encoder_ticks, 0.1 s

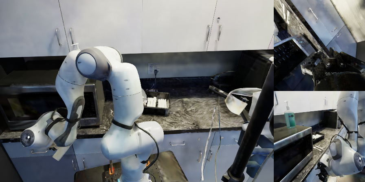R joints 7 18 52 -142 -82 123 85, 347 324 54, 63 -26 -73, -40 70 -59, 36. Camera -465 112 818, 83 -23 -50, -26 -96 0
2123,2258,2640,431,1120,3442,3015,36

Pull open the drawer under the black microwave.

2307,2512,2553,632,1030,3269,2910,36
